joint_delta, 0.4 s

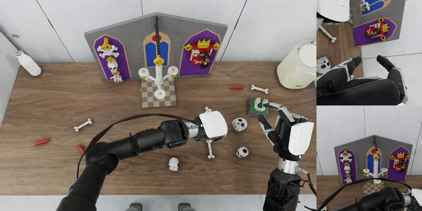R joints 6 -19 -22 -27 -37 -7 0, 396 -322 248, 83 41 -37, 45 -11 89, 31, tips -9 129 179, -6 181 173, -12 129 110, -34 125 105, -51 127 109. L joints -53 2 -57 3 45 1 -44, 355 -189 75, -18 -2 -98, 6 -100 1, 34, tips 54 128 170, 49 184 164, 41 131 105, 62 128 97, 78 128 96. Camera 149 0 849, 41 0 -91, -1 -100 0

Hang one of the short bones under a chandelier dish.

R500500500500500500500506t500501500i500500500m500500500 L504488501545479479513508t500500500i500500500
